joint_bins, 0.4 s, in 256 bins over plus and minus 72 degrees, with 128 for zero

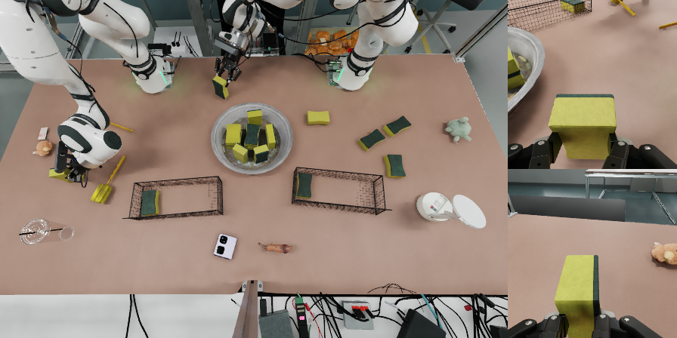R joints -1 26 -9 -127 -93 130 149, 539 -784 76, 19 -85 -50, -97 -22 1, 28. L joints -62 38 -39 -115 102 118 -133, 72 -143 91, 64 -45 -62, -58 -82 -1, 51. Camera 829 25 931, -34 -1 -94, 0 100 -1

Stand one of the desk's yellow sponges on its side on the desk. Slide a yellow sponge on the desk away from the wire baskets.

128 129 128 128 127 128 130 14 129 129 127 128 129 127 127 50
